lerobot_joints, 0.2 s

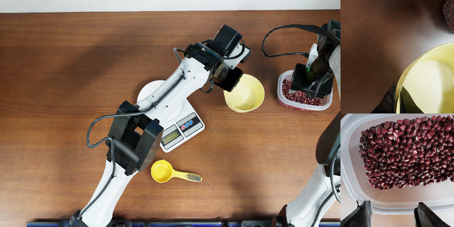R joints -13 119 100 -72 -1 6, 391 -336 102, -1 1 -100, -33 -94 -1, 39. L joints -39 138 124 -50 14 -2, 429 -136 104, 18 -46 -87, -64 -72 25, 6. Camera 29 35 908, 34 1 -94, 0 -100 -1
{"right_j1.pos": -13.4, "right_j2.pos": 119.1, "right_j3.pos": 99.7, "right_j4.pos": -72.0, "right_j5.pos": -0.8, "right_j6.pos": 6.2, "right_grip.pos": 41, "left_j1.pos": -38.6, "left_j2.pos": 137.7, "left_j3.pos": 124.1, "left_j4.pos": -49.6, "left_j5.pos": 14.4, "left_j6.pos": -1.7, "left_grip.pos": 6}

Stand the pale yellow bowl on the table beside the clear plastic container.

{"right_j1.pos": -13.4, "right_j2.pos": 119.1, "right_j3.pos": 99.7, "right_j4.pos": -72.0, "right_j5.pos": -0.8, "right_j6.pos": 6.2, "right_grip.pos": 41, "left_j1.pos": -40.5, "left_j2.pos": 144.3, "left_j3.pos": 128.4, "left_j4.pos": -46.8, "left_j5.pos": 14.9, "left_j6.pos": -1.6, "left_grip.pos": 0}
